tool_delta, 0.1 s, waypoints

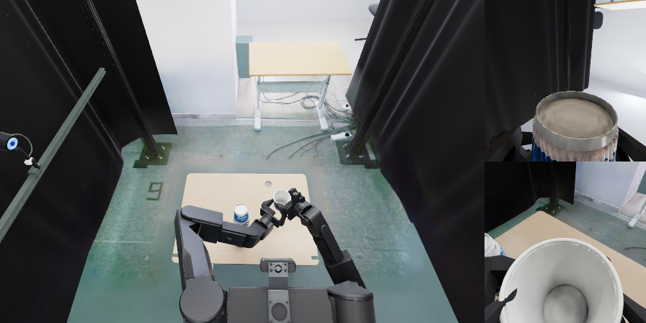R 158 998 569, -56 43 71, 78 0 62, 71. L 155 1039 569, 65 0 76, -76 -1 65, 75. Camera 1416, -2 78 62, 100 2 0

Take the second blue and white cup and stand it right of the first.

R500501499501500500498 L500500476500500500525
